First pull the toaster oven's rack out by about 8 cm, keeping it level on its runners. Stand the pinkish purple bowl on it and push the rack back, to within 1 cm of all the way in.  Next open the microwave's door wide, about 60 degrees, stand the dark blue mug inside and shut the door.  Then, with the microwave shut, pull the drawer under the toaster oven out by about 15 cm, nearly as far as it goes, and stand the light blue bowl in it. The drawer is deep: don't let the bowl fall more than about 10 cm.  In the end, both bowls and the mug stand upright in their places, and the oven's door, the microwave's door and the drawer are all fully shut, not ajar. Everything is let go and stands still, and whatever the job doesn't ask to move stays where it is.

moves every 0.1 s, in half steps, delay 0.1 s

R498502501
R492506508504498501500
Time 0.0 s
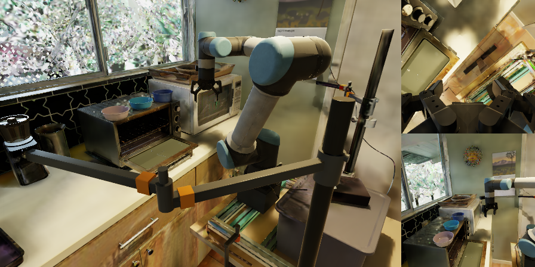C525 R505589525500600498600501507085

R482512516506494501500
R471518524510490502500
R462526528512486503500
R453532531515482506500
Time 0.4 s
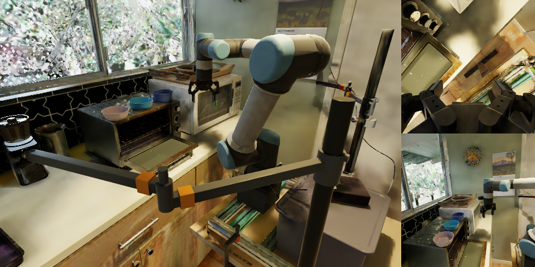C525 R501591529498600503599502511085

R444536533517480506500
R436540531519478507500
R429542529521478507500
R424544524523476508500
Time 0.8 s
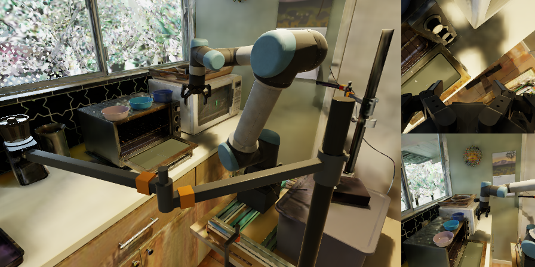C525 R490597535492599514597504524085

R419542519524474510500
R415542510526472511500
R413542501526472513500
R414540491526474513500
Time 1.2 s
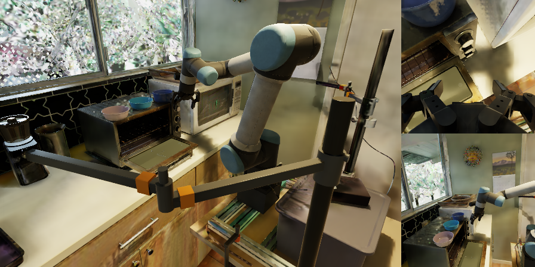C525 R475603539482594528591505541085

R416538481526474513500
R420534472526472513500
R426530465525472515500
R433526456525474515500
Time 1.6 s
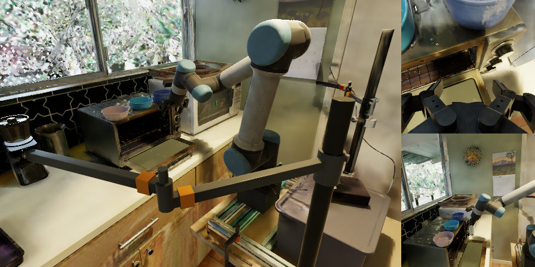C525 R459609536468586540582505556085

R438522449523476514500
R446518445521478514500
R454516445519478513500
R462514445517480513500
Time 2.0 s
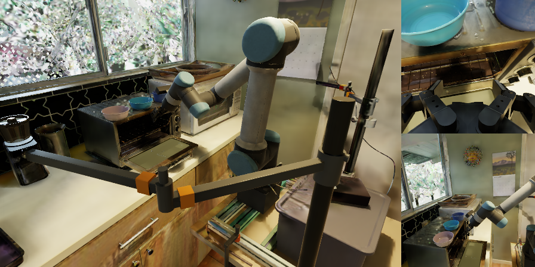C525 R447612528453575546572503569085

R470510445516482512500
R478508449514486512500
R485506455512488509500
R488506464511490507500
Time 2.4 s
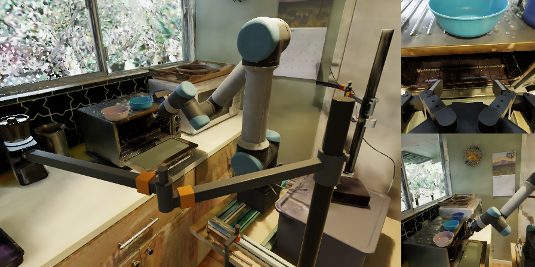C525 R442612519441565548564502576085

R495506472507492504500
R499506481504494501500
R500506490
R501506494
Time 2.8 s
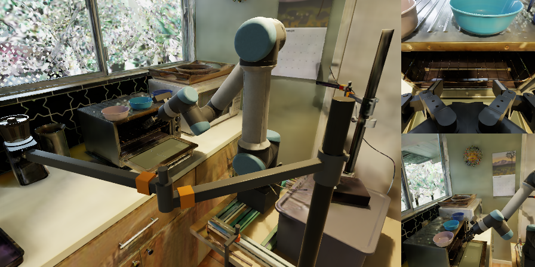C525 R440612514437561548561500579085

R503506497
R503504497
R502504499
R502504499
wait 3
R492508506500500502460
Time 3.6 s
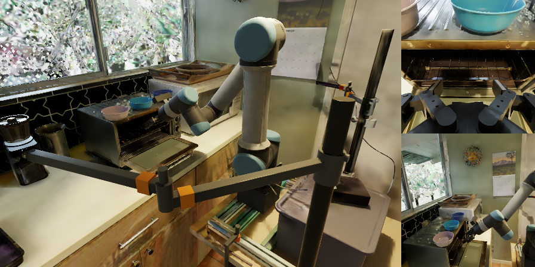C525 R440613514437562548560500580085

R484514513501500502460
R480516515501500502460
R480514515501500502460
R479516517501500502460
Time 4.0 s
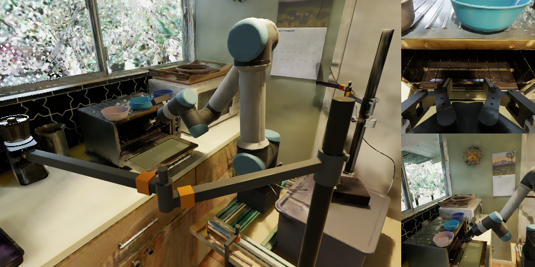C525 R438615516437561548560500580054

R479516519503500503468
R481514518503500503482
R482512516
R483510516
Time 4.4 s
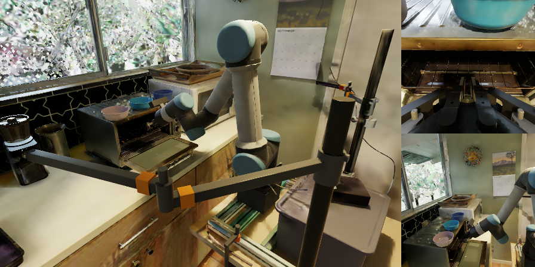C525 R434618518436559549560500580011

R484508515
R486508513501498502500
R487510511
R489510512
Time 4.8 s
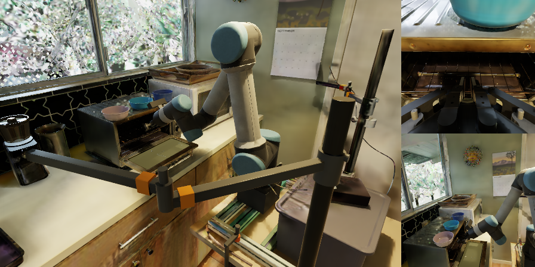C525 R432620520435559549560500580011

R491508510
R491506510
R492506508
R492504508
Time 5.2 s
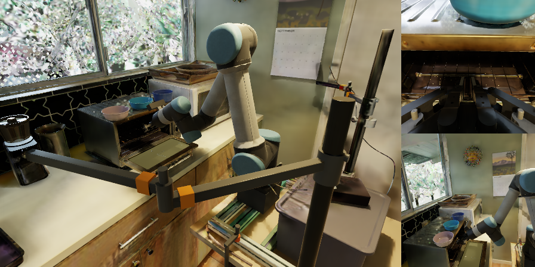C525 R430622522435558548559500581011

R494504507
R494504507
R494506507
R494506507
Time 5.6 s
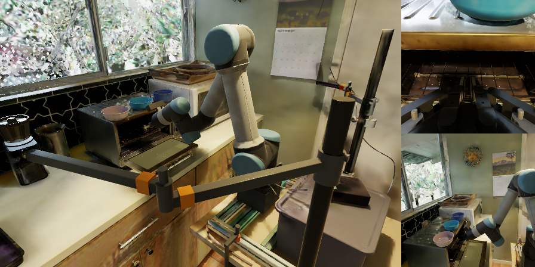C525 R430623522435558548559500581011

R495504505
R497502505
R497502505
R497504505
